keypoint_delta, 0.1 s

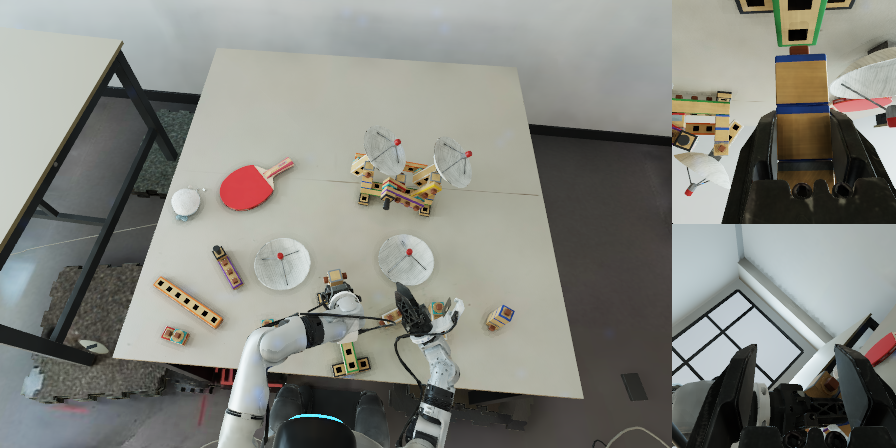R 152 840 278, -54 -48 69, 20 73 66, 50. L 11 936 321, -16 73 67, -97 0 -24, 31. Camera 1050, 1 88 47, 100 -1 0

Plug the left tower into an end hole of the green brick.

R500500500499497497500503503 L500502499530496510469496495
